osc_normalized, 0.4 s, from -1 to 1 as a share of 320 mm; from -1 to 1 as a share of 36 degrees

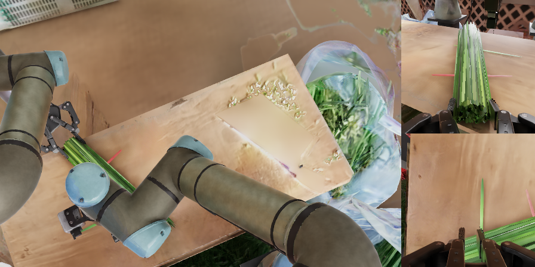R 276 53 73, 0 1 -100, 100 7 0, 18. L 490 86 16, -77 -34 -54, -40 92 0, 46. Camera -16 -32 1353, 30 -13 -95, -39 -92 0

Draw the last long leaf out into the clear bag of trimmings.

[-0.005, 0.006, -0.008, 0.000, 0.000, 0.000, 0.59, 0.000, 0.000, 0.000, 0.000, 0.000, 0.000, 0.04]
